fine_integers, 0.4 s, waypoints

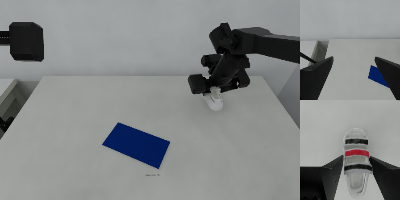R 494 -190 85, 31 5 -95, 19 -98 1, 47. L 351 298 329, 77 0 -63, -1 -100 -1, 86. Camera 2 17 523, 72 1 -69, 1 -100 -1
49359,-19019,8458,-30651,-2955,-4923,4690,35093,29782,32914,-28368,201,-13459,8578

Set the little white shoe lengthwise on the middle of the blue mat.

45100,-7585,8405,-29065,-8500,-4569,4223,35093,29762,32920,-28368,210,-13463,8578
